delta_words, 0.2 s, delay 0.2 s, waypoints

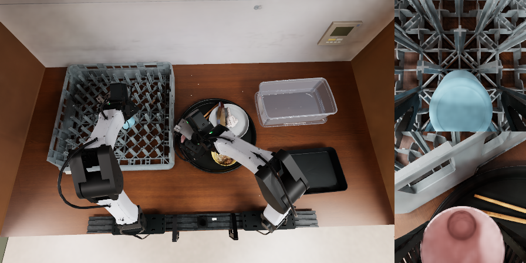R -35 841 287, -43 87 23, 48 1 88, 74. L -325 824 392, -36 87 34, 67 -2 74, 92. Camera 919, 0 93 36, 100 0 0

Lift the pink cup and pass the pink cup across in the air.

R right 4 up 18 away 1 tipaway 0 close 41 L right 2 up 30 tipaway 0 open 1
